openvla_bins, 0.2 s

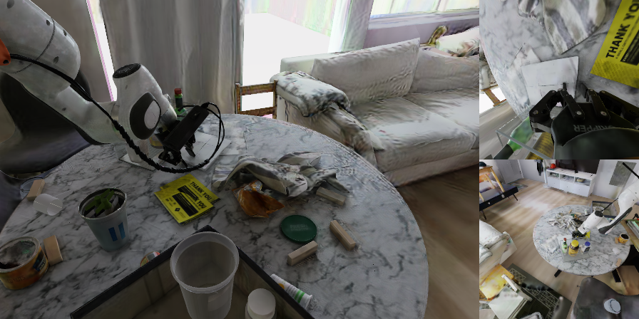R -161 -2 952, 28 59 76, -52 76 -39, 39. Camera 571, 1 -82 -58

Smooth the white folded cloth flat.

128 129 128 128 128 128 102
